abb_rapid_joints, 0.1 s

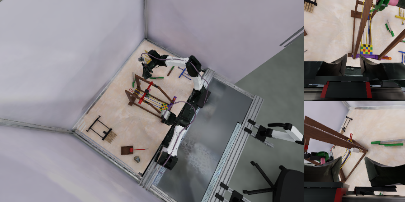R joints 4 116 88 -12 -56 11, 473 -123 173, 36 87 -34, 53 -49 -69, 79. L joints -84 78 68 -74 -55 -92, 148 82 203, 82 2 -57, 12 -98 13, 42. Camera 128 300 1298, 15 -24 -96, -84 -54 1
T_ROB_R: MoveAbsJ [4.3,115.7,88.1,-11.7,-56.2,11.4], vmax, fine, tool0;
T_ROB_R: g_MoveTo 78.5;
T_ROB_L: MoveAbsJ [-83.8,77.6,67.5,-73.6,-55.0,-91.7], vmax, fine, tool0;
T_ROB_L: g_MoveTo 42.3;

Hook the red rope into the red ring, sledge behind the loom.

T_ROB_R: g_MoveTo 79.7;
T_ROB_L: MoveAbsJ [-82.0,73.0,63.7,-75.6,-52.3,-93.6], vmax, fine, tool0;
T_ROB_L: g_MoveTo 42.1;
